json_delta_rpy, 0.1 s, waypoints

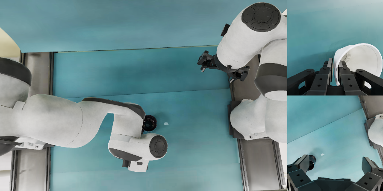R 100 -244 399, -2 -1 -100, -43 -90 2, 85. L -103 77 77, 5 37 -93, 17 91 37, 8. Camera -157 6 1180, 24 -1 -97, -4 -100 0

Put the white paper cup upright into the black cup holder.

{"right": {"position": {"x": -0.3, "y": -0.6, "z": 0.1}, "rotation": {"roll": -0.2, "pitch": -0.4, "yaw": 0.8}}, "left": {"position": {"x": 12.8, "y": -22.5, "z": 45.5}, "rotation": {"roll": 2.6, "pitch": -0.7, "yaw": 0.7}, "grip": 0.08}}
